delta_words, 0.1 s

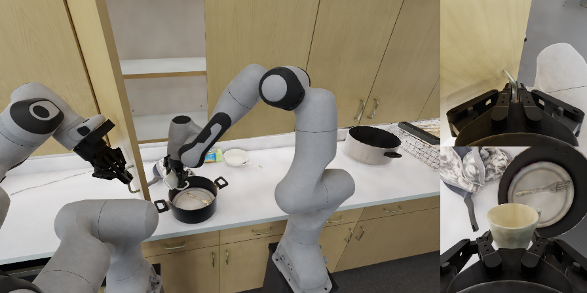R -214 688 813, -21 97 10, 75 22 -62, 70. L -286 443 530, 60 80 -6, -9 -1 -100, 8. Camera 889, 0 53 85, 100 0 0

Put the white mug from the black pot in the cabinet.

R left 26 up 48 away 10 tipaway 12 ccw 7 tipleft 1 close 40 L left 1 up 2 away 3 tipaway 1 close 8
